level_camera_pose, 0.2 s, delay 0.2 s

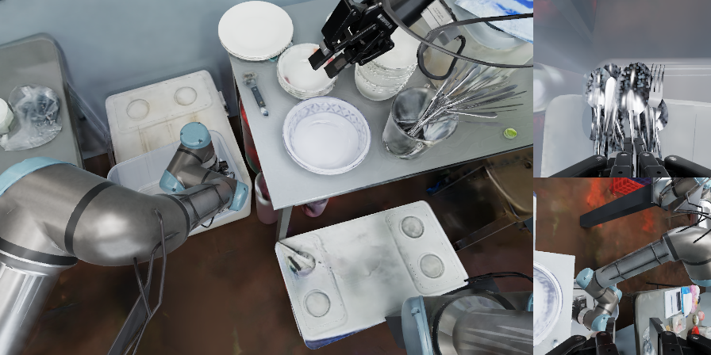R 91 422 371, -67 70 -23, -66 -71 -23, 40. L -185 1078 448, 0 100 0, -91 0 -40, 5. Camera 756, 0 92 39, 100 0 0
R523605343433570477434429477040 L454770362500600500409500460005

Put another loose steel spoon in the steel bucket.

L454769362500600500409500460000
